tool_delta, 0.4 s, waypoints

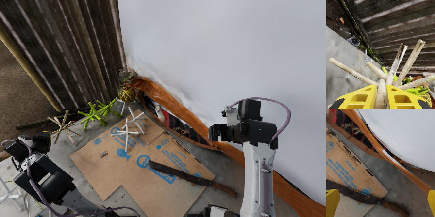R 272 568 344, 1 87 49, 100 -2 1, 94. L -588 750 433, -13 37 92, 24 -89 39, 9. Camera 887, 2 77 64, 100 -3 0

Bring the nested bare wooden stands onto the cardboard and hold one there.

R500500500500500500501 L512522489496503505491
